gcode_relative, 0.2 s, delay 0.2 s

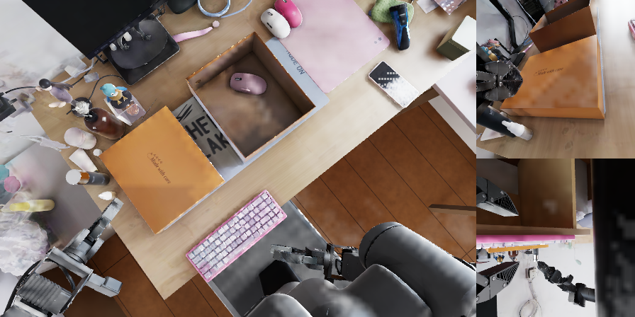R 35 -70 11, 73 68 0, 0 0 100, 80. L 416 172 152, 39 -63 -67, 13 76 -63, 0. Camera 242 -98 898, 10 -8 -99, -62 -79 0

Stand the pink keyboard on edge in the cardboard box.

T1 G91 G1 X21.0 Y13.1 Z2.2 A0.1 B-0.3 C3.6 S79.6
